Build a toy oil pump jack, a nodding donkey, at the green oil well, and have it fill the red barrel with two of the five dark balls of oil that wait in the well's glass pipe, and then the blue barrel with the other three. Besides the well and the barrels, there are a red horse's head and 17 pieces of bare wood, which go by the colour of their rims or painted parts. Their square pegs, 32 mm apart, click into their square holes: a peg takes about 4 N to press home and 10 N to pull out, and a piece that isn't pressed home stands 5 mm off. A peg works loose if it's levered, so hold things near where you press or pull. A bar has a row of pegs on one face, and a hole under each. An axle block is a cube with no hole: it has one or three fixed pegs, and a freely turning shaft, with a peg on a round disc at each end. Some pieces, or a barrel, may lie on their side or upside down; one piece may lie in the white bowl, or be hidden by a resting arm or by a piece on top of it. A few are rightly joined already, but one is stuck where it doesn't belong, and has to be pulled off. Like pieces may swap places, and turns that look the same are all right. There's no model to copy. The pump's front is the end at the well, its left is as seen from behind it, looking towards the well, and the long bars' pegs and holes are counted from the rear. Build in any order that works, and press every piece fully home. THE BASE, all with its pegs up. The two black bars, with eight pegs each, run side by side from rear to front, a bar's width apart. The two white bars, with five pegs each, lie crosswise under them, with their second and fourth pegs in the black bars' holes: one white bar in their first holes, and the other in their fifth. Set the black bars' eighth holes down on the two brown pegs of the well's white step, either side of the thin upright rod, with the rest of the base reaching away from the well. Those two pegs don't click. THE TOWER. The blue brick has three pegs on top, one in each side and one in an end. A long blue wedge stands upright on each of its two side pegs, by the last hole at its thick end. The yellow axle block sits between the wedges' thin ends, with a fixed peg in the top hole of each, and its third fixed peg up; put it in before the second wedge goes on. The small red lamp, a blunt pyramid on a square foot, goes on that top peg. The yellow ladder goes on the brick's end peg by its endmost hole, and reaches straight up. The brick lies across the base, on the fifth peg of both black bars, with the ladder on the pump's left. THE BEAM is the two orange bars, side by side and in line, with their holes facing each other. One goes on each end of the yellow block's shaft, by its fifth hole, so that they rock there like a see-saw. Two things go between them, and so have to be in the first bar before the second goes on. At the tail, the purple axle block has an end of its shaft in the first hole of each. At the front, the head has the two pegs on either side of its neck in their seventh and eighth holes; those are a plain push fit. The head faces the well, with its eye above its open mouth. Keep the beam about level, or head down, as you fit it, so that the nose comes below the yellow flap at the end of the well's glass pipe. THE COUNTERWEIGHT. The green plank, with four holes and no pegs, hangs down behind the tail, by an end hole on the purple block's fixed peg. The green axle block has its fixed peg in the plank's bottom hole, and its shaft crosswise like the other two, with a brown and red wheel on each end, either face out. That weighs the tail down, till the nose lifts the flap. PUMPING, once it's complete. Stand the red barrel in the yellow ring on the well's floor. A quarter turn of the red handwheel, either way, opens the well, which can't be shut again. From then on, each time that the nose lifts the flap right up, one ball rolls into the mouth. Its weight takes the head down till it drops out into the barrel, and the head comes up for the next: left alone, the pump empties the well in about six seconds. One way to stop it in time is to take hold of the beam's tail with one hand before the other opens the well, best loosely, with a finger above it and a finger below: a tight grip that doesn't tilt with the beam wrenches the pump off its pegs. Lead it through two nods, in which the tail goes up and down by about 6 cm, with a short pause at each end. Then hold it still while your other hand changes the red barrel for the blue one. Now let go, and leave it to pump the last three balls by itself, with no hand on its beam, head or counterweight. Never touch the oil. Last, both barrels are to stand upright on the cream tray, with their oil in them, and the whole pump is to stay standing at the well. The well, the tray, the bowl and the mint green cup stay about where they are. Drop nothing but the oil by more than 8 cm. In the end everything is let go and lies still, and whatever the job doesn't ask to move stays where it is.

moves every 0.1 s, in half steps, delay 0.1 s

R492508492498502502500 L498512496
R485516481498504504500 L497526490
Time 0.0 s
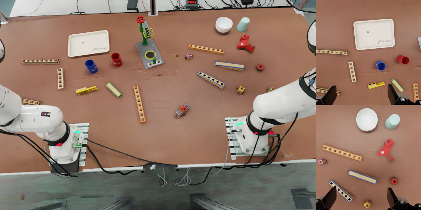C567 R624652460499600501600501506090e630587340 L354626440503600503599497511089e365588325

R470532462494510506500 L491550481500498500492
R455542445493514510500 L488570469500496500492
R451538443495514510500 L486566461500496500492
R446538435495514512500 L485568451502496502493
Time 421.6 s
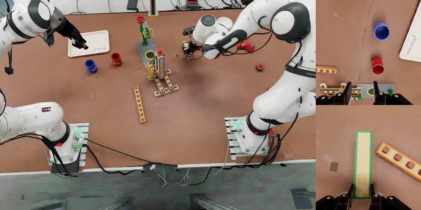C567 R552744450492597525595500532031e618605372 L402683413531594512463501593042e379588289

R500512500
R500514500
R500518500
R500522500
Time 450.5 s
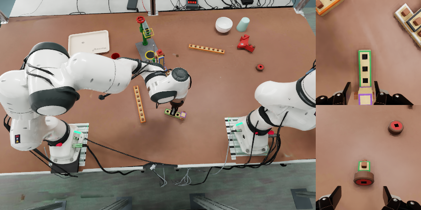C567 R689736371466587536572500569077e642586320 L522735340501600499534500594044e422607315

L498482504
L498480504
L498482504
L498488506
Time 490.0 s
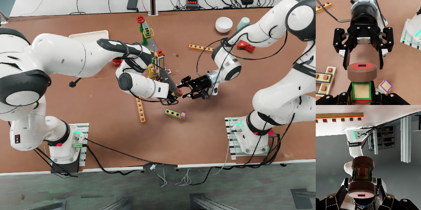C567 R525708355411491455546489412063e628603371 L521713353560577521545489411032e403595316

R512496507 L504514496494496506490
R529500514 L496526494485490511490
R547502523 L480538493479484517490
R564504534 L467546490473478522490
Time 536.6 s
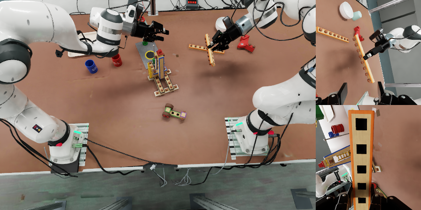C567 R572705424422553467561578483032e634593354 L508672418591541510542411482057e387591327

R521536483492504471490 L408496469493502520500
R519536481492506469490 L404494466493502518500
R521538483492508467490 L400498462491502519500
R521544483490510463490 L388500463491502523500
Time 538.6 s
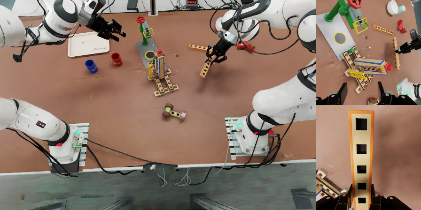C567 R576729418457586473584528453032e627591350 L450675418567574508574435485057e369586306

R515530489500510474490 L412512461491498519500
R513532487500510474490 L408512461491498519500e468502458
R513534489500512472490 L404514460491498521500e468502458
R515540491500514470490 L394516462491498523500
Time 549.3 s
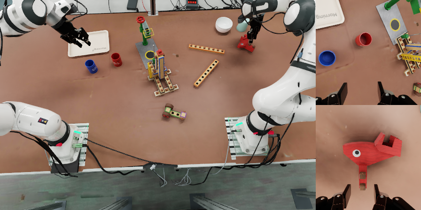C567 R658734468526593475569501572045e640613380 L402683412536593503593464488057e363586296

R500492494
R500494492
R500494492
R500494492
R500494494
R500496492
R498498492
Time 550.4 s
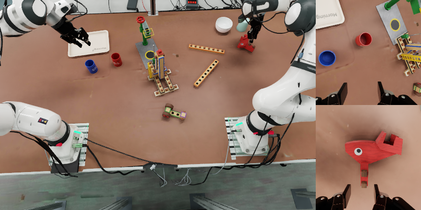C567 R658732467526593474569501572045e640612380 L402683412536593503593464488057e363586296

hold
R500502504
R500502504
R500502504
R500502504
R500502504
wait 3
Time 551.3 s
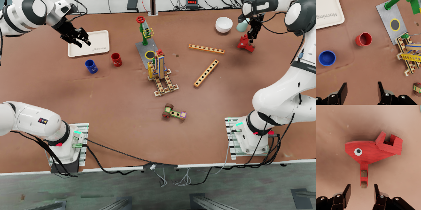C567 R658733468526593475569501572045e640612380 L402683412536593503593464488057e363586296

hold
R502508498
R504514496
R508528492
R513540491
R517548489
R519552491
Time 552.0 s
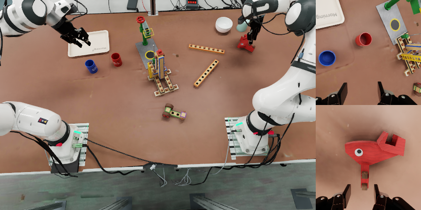C567 R659735466525593475569501573045e641612380 L402683412536593503593464488057e363586296

R516548495
R514544499
R510538501
R510534501
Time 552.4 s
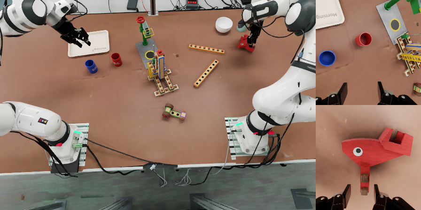C567 R660741464525594475568501573045e642613380 L402683412536593503593464488057e363586296

R508530500
R510528503
R510526503
R510524503
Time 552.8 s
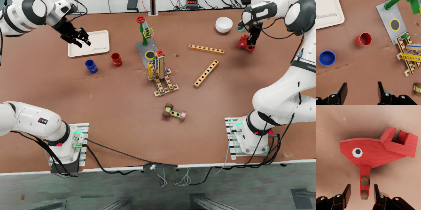C567 R661743464525594475568501573045e642613381 L402683412536593503593464488057e363586296

R508524502
R508520504
R506518504
R506516506
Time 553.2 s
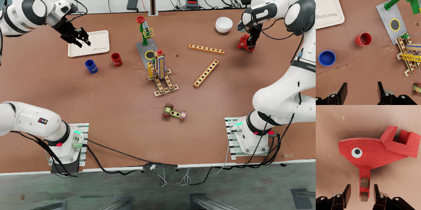C567 R661745463525594475568501573045e642614381 L402683412536593503593464488057e363586296

R506514506
R506514506
R506514506
R506512506
R504510506
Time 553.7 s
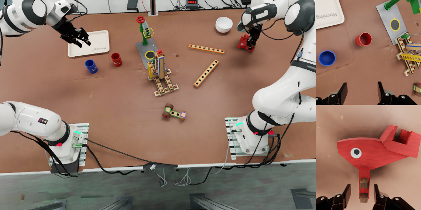C567 R662745463525593475569501573045e642614382 L402683412536593503593464488057e363586296

R504504508
R502500508
R500498506
R500496502
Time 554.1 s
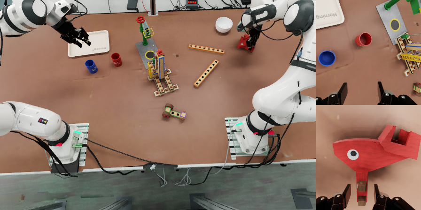C567 R662747464525593475569500572045e642615382 L402683412537593503593464488057e363586296

hold
R498498498
R498498496
R498498496
R498498496
R500498496
R500498496
R500498496
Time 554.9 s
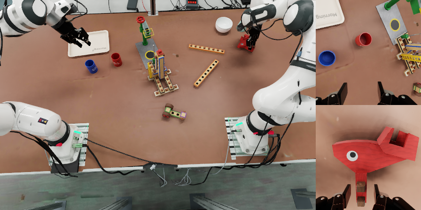C567 R662747464526593475569500572045e642615383 L402683412537593503593464488057e363586296

R500498498500500500460
R500498498500500500460
R500498498500500500460
R500498498500500500472
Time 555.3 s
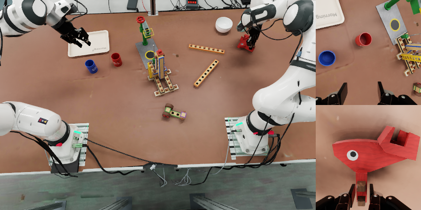C567 R662747464526593475569500572024e642615383 L402683412537593503593464488057e363586296

R500498500500500500482
R500498498500500500482
R500498498500500500482
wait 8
R500490500
R500482500
R500464498
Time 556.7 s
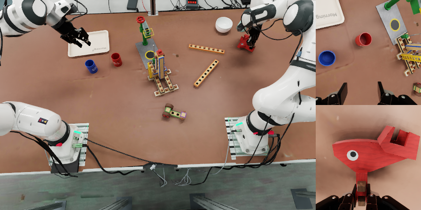C567 R662747464526593475569500572019e642615382 L402683412537593503593464488057e363586296

R498444500
R484434493502508500490
R469430486506514502490
R440444470508526504490
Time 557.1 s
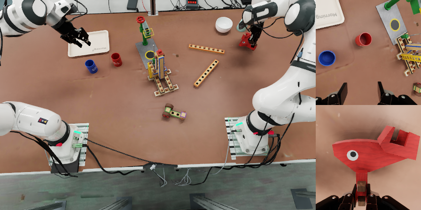C567 R663740464527593474570499571019e641613380 L402683412537593503593464488057e363586296

R416458455512536507490
R428474456508530506490
R423482451508534506490
R419486451510538507490
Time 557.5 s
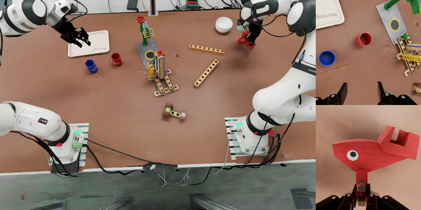C567 R655734460524594474580496560019e639608376 L402683412537593503593464488057e363586296

R428488460510534507490
R422486459512536507490
R414484457514540509490
R426486464514536509490
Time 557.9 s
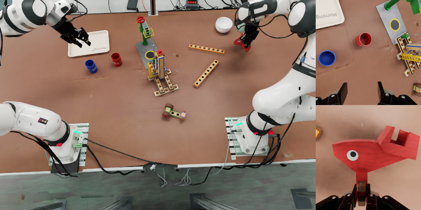C567 R645733454519594473589495545019e636604372 L402683412537593503593464488057e363586296

R422484459512538507490
R416484457512542507490
R426486464512534507490
R422484463512536507490
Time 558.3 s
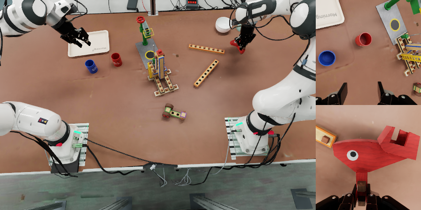C567 R635732448513595473596494527019e634600367 L402683412537593503593464488057e363586296

R416482459512542507490
R428484466510536507490
R424482462510538507490
R418482459510542507490
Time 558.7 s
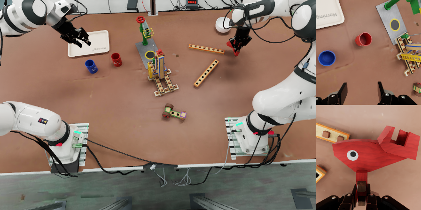C567 R625731443508596474599494510019e631597363 L402683412537593503593464488057e363586296

R430484466510536507490
R424482464510538507490
R418480461510542507490
R430482468508536506490
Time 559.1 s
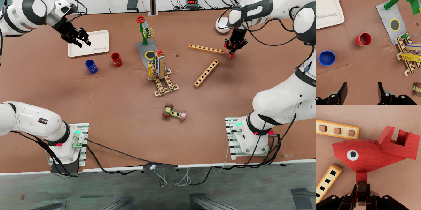C567 R615729437503597475599495491019e629594358 L402683412537593503593464488057e363586296

R426482464508538506490
R420480461508542506490
R432484468508538506490
R426482464506540506490
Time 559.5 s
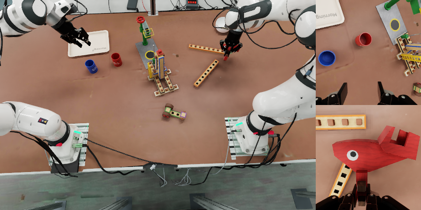C567 R605728431497597475596496472019e627592353 L402683412537593503593464488057e363586296

R424480464506542506490
R434482470506536506490
R438482472506534506490
R443484475506532506490
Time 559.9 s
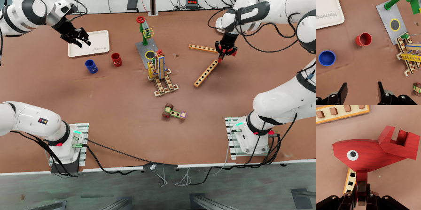C567 R595726426492597476590496456019e626590349 L402683412537593503593464488057e363586296

R449486479506530506490
R455488481506526504490
R465490488506520504490
R468492492506516504490
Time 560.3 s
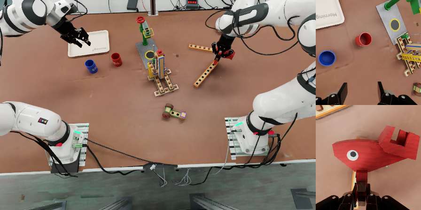C567 R589726422488596476583497445019e625589346 L402683412537593503593464488057e363586296

R472494494506514504490
R472496496506514504490
R472496494506516504490
R474496496506514504490
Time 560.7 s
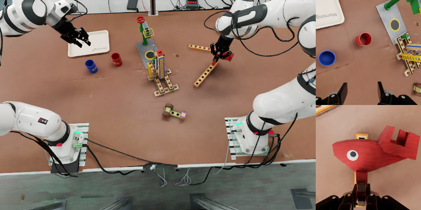C567 R586726420487596477581496441019e624589345 L402683412537593503593464488057e363586296

R478498499506512504490
R482500501506508504490
R484498503506508504490
R486496503506506504490
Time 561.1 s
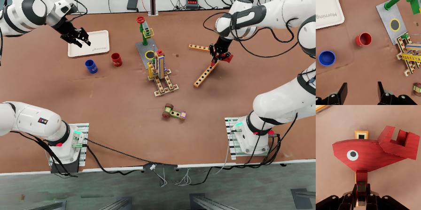C567 R585727419487596477579496438019e624589345 L402683412537593503593464488057e363586296

R486496505506506504490
R486494505506506506490
R486494505506506506490
R486494505506506504490
R490494503506502504490
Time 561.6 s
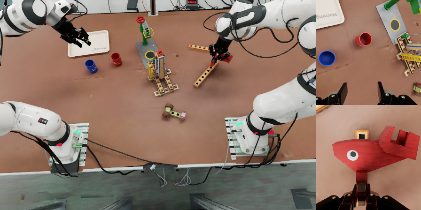C567 R584727420485596478578497437019e624589345 L402683412537593503593464488057e363586296

R494494502
R500494500
R504496500
R504498500
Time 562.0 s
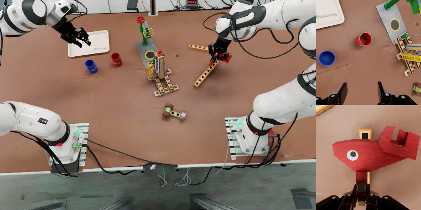C567 R583727420484597480577500436019e624589344 L402683412537593503593464488057e363586296

hold
hold
hold
hold
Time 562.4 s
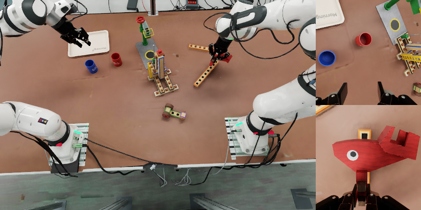C567 R583726420484597480577500436019e624588343 L402683412537593503593464488057e363586296

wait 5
R502504506
R505508510
R513514519
R518522527
R524528533
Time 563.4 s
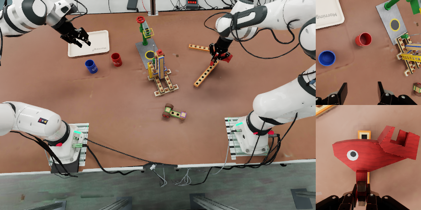C567 R584726420483597481577500436019e624589343 L402683412537593503593464488057e363586296

R526534538
R526538544
R525538548
R520532539
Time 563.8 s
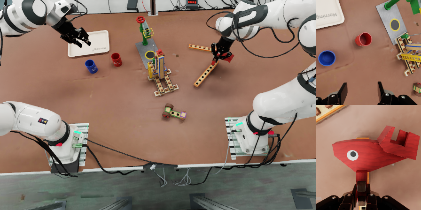C567 R587729423482597481577502436019e625589346 L402683412537593503593464488057e363586296

R520532537
R522530535498498494490
R522528533498498494490
R520524529498496494490
